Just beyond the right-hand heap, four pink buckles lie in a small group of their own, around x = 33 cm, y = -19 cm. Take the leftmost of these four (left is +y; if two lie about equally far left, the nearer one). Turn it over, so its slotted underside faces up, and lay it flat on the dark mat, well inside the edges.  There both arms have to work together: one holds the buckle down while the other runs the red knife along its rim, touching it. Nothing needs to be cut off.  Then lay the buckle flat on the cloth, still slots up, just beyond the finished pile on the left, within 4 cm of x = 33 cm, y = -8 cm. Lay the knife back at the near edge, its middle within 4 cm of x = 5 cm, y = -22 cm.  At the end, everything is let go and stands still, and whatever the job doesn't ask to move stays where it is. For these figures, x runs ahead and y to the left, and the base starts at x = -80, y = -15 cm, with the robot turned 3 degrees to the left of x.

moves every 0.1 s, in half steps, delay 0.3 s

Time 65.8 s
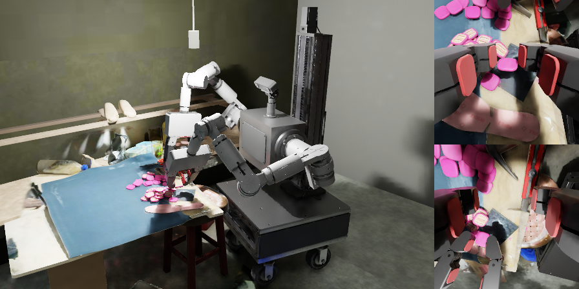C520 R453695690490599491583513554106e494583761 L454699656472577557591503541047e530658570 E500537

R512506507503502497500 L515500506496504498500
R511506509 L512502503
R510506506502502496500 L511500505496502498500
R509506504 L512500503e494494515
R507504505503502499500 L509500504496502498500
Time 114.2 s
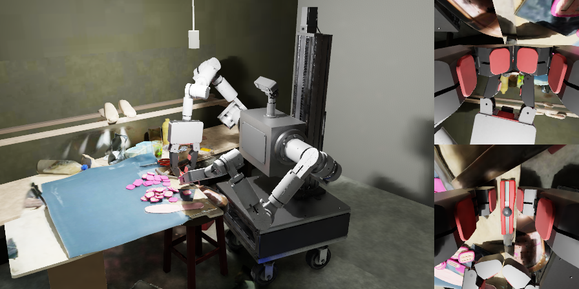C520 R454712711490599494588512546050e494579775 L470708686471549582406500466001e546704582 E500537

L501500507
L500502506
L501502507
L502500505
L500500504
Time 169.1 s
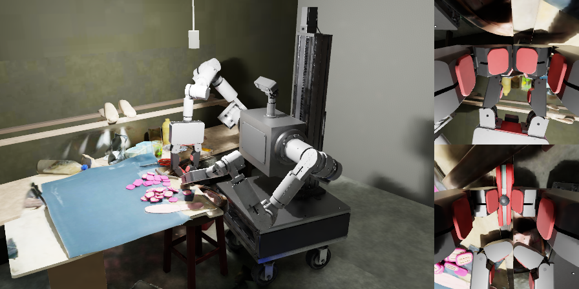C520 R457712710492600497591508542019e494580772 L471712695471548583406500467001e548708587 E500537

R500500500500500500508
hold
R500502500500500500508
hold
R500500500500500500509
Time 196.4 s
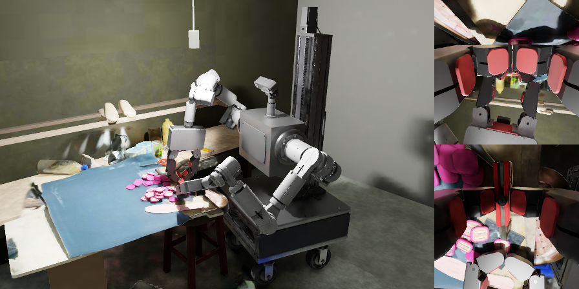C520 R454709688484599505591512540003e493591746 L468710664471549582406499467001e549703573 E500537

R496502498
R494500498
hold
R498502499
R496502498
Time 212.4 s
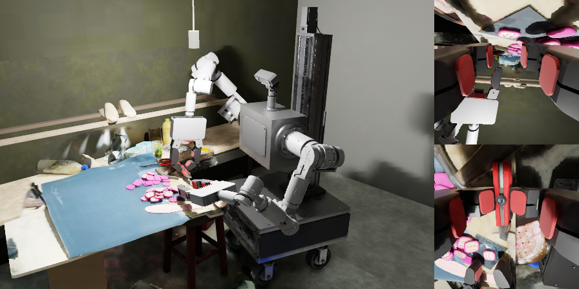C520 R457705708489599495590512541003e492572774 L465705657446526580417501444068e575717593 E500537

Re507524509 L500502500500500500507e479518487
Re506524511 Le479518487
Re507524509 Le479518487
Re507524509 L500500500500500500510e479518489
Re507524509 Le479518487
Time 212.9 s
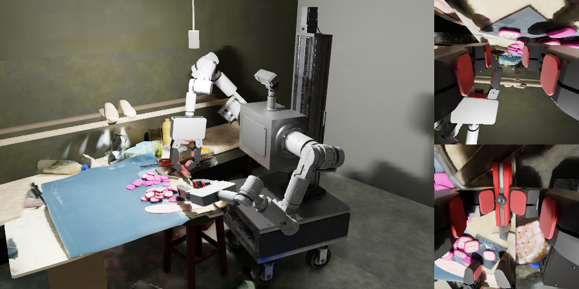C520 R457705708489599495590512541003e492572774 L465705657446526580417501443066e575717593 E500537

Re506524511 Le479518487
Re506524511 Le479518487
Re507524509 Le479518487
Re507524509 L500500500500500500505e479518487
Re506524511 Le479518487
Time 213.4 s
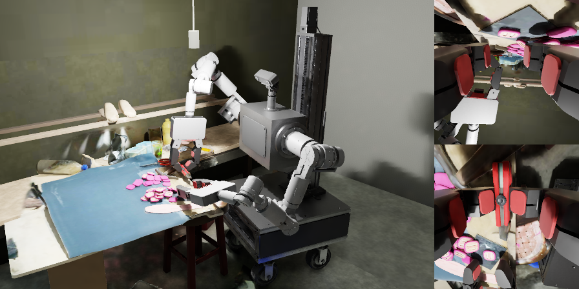C520 R457705708489599495590512541003e492572774 L465705657446526580418501443068e575717593 E500537

Re506524511 Le479518487
Re507524509 L500500500500500500507e479518487
Re507524509 Le479518489
Re507524509 Le479518489
Re506524511 L500500500500500500509e479518487
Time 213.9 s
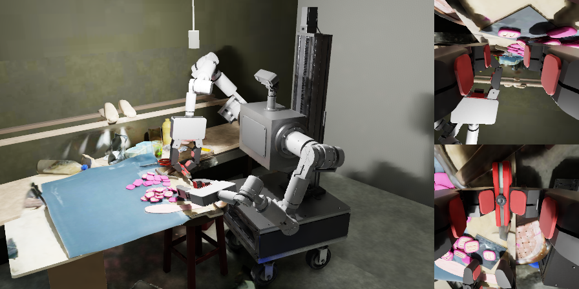C520 R457705708489599495590512541003e492572774 L465705657446526580417501444072e575717593 E500537

Re506524511 Le479518487
Re507524509 Le479518487
Re507524509 Le479518487
Re507524509 Le479518487
Re507524509 L500500500500500500507e479518487
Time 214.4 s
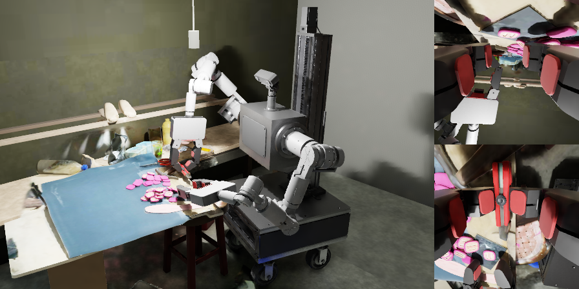C520 R457705708489599495590512541003e492572774 L465705657446526580417501443071e575717593 E500537

Re506524511 Le479518487
Re506524511 Le479518487
Re507524509 L500500500500500500510e479518487
Re507524509 Le479518487
Re507524509 Le479518487
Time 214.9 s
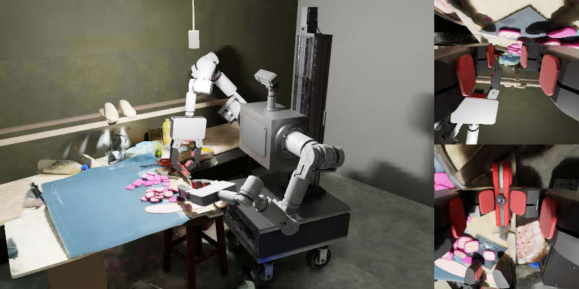C520 R457705708489599495590512541003e492572774 L465705657446526580417501444067e575717593 E500537

Re506524511 Le479518487
Re506524511 Le479518487
Re507524509 L500500500500500500506e479518489
Re507524509 Le479518489
Re507524509 Le479518487
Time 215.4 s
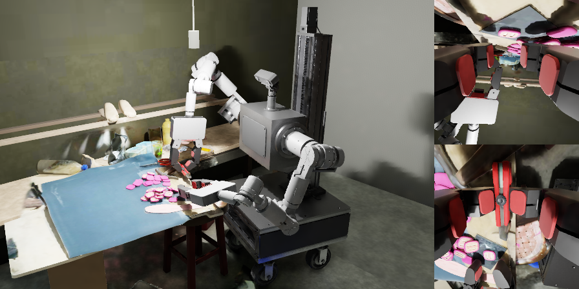C520 R457705708489599495590512541003e492572774 L465705657446526580417501444067e575717593 E500537

Re507524509 L500502500500500500509e481518488
Re506524511 Le479518487
Re506524511 Le479518487
Re507524509 L500500500500500500507e479518487
Re507524509 Le479518487
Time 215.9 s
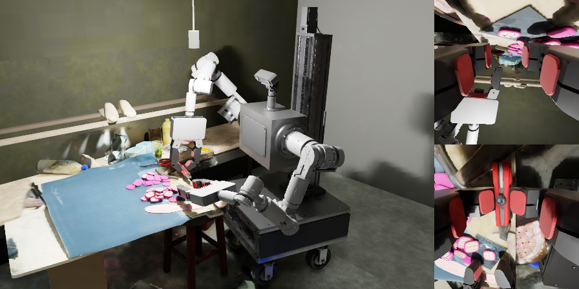C520 R457705708489599495590512541003e492572774 L465705657446526580417501444067e575717593 E500537

Re507524509 L500500500500500500505e479518487
Re506524511 Le479518487
Re506524511 Le481518488
Re507524509 L500500500500500500507e479518487
Re507522509 Le479518489
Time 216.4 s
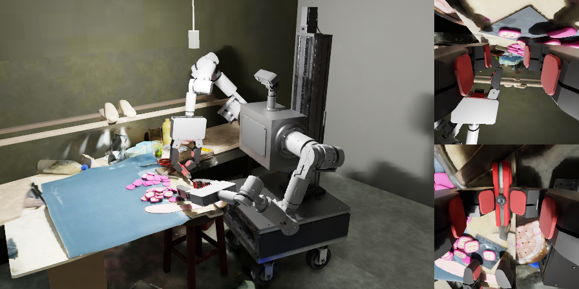C520 R457705708489599495590512541003e492572774 L465705657446526580417501444066e575717593 E500537

Re506524511 Le479518489
Re506524511 L500500500500500500507e479518487
Re507524509 Le479518487
Re507524509 L500500500500500500505e481518488
Re507524509 Le479518487
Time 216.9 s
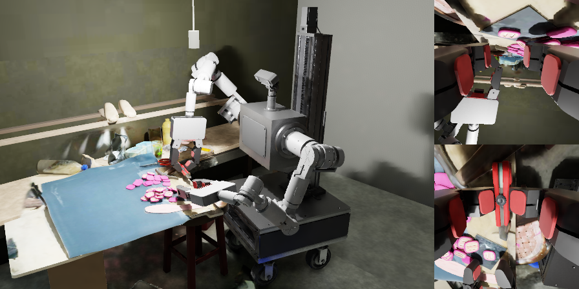C520 R457705708489599495590512541003e492572774 L465705657446526580417501444068e575717593 E500537

Re507524509 Le481518488
Re506524511 L500500500500500500508e481518488
Re506524511 Le481518488
Re507524509 Le479518487
Re507524509 L500500500500500500507e480518490
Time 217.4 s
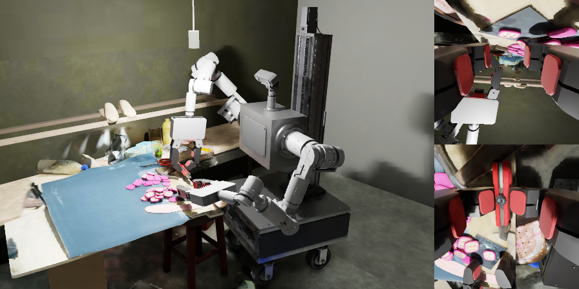C520 R457705708489599495590512541003e492572774 L465705657446526580417501444072e575717593 E500537

Re507524509 Le479518487
Re507524509 L500500500500500500505e481518488
Re506524511 Le481518488
Re506524511 Le479518487
Re507524509 L500500500500500500507e481518488
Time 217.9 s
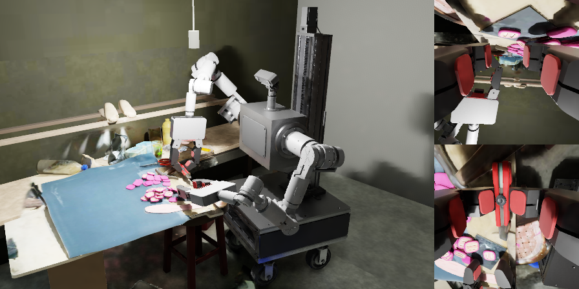C520 R457705708489599495590512541003e492572774 L465705657446526580417501444072e575717593 E500537

Re507524509 Le479518487
Re507524509 Le479518489
Re506524511 L500500500500500500509e480518490
Re507524509 Le481518488
Re507524509 Le481518488
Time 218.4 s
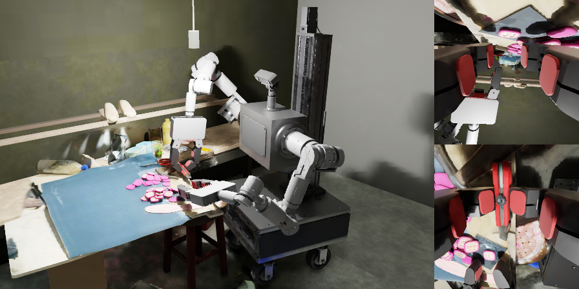C520 R457705708489599495590512541003e492572774 L465705657446526580417501444068e575717593 E500537

Re507524509 Le479518487
Re507524509 Le481518488
Re506524511 L500500500500500500507e481518488
Re506524511 Le481518488
Re507524509 Le481518488
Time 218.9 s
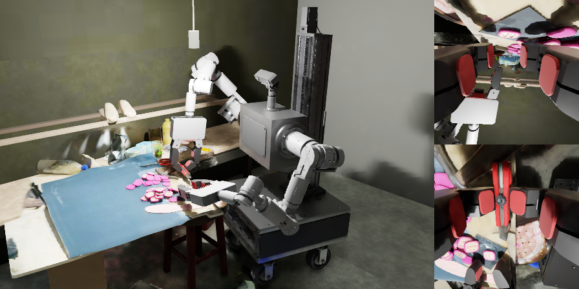C520 R457705708489599495590512541003e492572774 L465705657446526580417501444067e575717593 E500537

Re507524509 L500500500500500500509e481518488
Re507524509 Le481518488
Re507524509 Le479518489
Re507524509 Le480518490
Re506524511 Le481518488
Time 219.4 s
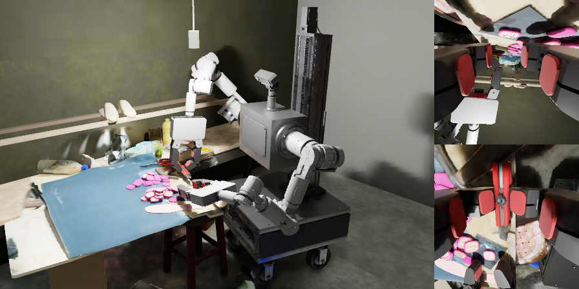C520 R457705708489599495590512541003e492572774 L465705657446526580417501444065e575717593 E500537

Re506524511 L500500500500500500507e481518488
Re507524509 Le481518488
Re507522509 Le479518487
Re507524509 L500500500500500500509e481518488
R500502500
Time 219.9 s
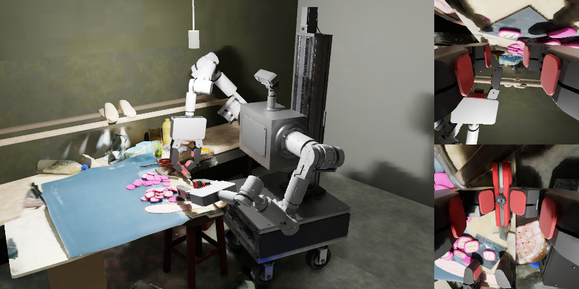C520 R457705708489599495590512541003e492572774 L465705657446526580417501444067e575717593 E500537

R502504501
R502504501 L500500500500500500505
R500504500
R500506500 L500500500500500500506
R499506502
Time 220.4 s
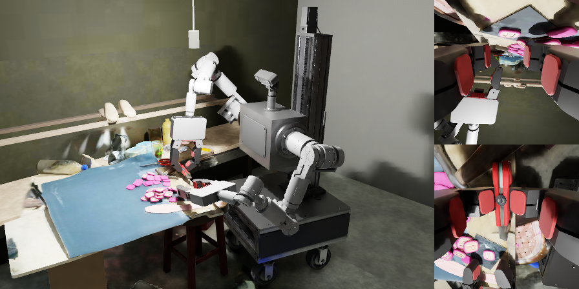C520 R457705707489599495590512541003e492572774 L465705657446526580417501444074e575717593 E500537

R500504500
R500504500 L500500500500500500508
R500504500
R500504500
R500506500 L500500500500500500507
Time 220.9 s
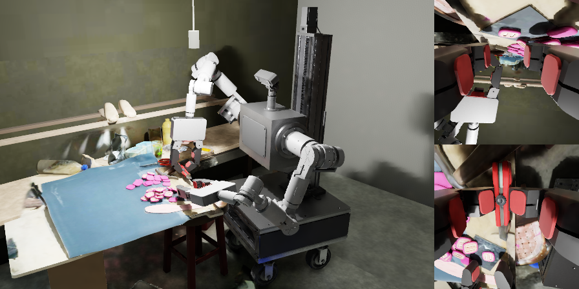C520 R457706708489599495590512541003e491572774 L465705657446526580417501444071e575717593 E500537

R502506501
R502504501 L500500500500500500505
R500504500
R500504500
R499504502 L500500500500500500506
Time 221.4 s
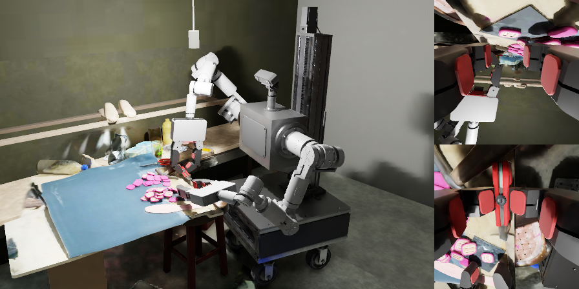C520 R458708708489599495590512541003e491573773 L465705658446526580417501444073e575717593 E500537

R499506502
R500506500
R500504500 L500500500500500500511
R500504500
R500504500
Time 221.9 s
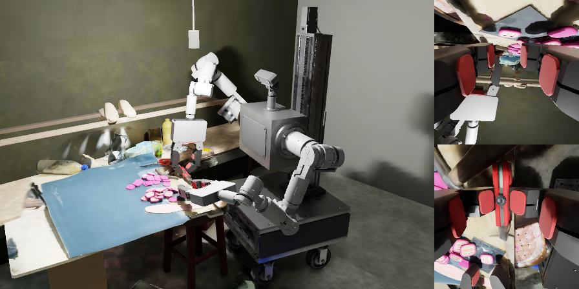C520 R458709708489599495590512541003e491573773 L465705658446526580417501444066e575717593 E500537

R500504500
R502506501
R502506501 L498500499500500500506
R500504500
R500504500
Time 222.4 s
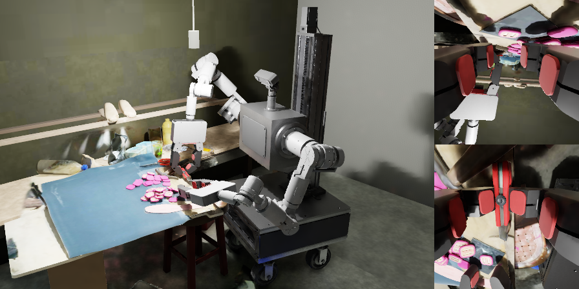C520 R458710708489599495590512541003e491573773 L465705658446526580417501444067e575717593 E500537

R499506502 L500500500500500500508
R500504500
R500504500
R500504500 L500500500500500500507
R500506500
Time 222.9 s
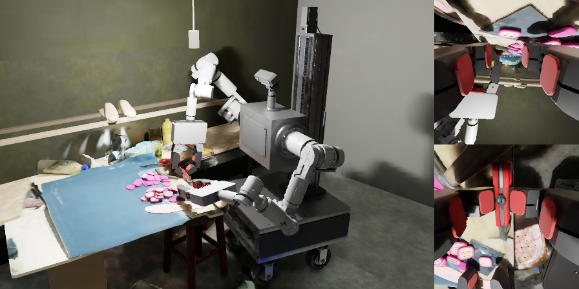C520 R458711708489599495590512541003e491573773 L465705658446526580417501444067e575717593 E500537

R500506500 L500500500500500500505
R500504500
R500504500
R500506500 L500500500500500500507
R500506500
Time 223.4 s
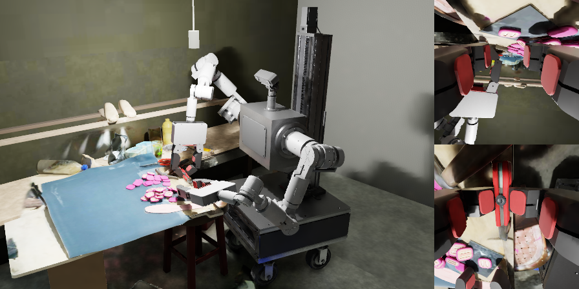C520 R458712708489599495590512541003e491573772 L465705658446526580417501444067e574717593 E500537

R500504500
R500504500 L500500500500500500509
R497504501
R497506501
R500506500
